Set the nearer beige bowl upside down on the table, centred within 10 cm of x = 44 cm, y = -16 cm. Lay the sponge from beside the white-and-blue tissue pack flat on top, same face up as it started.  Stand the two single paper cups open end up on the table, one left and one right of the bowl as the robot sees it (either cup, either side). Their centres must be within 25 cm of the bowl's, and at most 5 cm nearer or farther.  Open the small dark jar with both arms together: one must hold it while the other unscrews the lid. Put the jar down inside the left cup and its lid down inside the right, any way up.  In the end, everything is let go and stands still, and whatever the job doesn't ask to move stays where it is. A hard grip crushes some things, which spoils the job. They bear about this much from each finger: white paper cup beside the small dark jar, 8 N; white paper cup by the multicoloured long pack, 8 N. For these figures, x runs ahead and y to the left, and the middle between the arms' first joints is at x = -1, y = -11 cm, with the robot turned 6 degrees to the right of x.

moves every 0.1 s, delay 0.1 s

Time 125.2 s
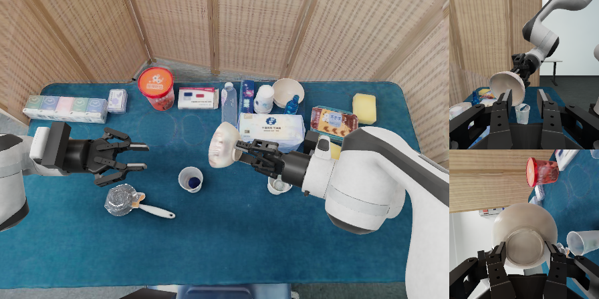C568 R508648309413528540522596481050e558547200 L454636301600501500500500400034e420550224

R499510488486505480490 L502500504
R500511488485505480490 L502500503
R500511489485506480490 L502499503
R501512490485506480490 L502500503
R501513491486506480490 L502500503
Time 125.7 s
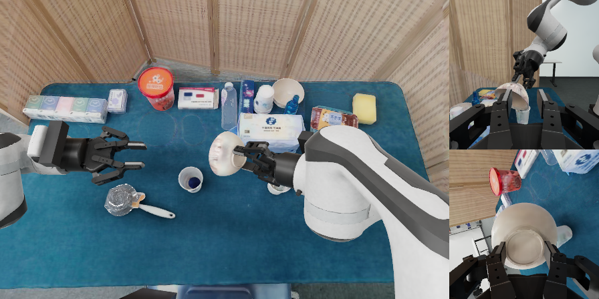C568 R509654306427557538542581459050e558546193 L453636301600500499499500400034e419551225

R500515493486506479490 L501500502
R499517494486506479490
R498520496486507479490
R497525497486507480490
R497531499486507479490
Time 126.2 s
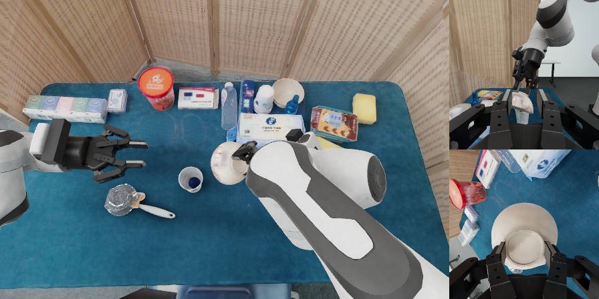C568 R509660303448580531555559440050e555545192 L454636302600499498498500400034e419551226

R497536501485507479490
R498538504485507478490
R498538507485507479490
R498537510485508480490
R497536510485507480490
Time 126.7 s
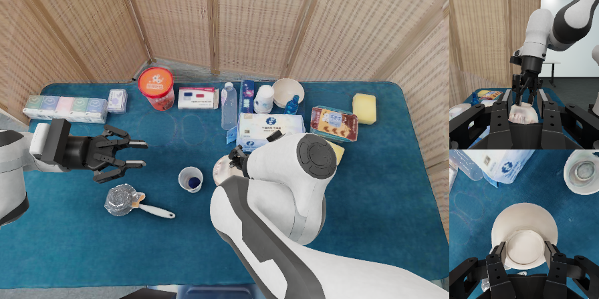C568 R509670300474595518560530426050e551547198 L454636302600499498498500400034e419551226

R497541510485507480490
R496546510485507481490
R495549510489504486490
R495549510493502491490
R496544509496500494490
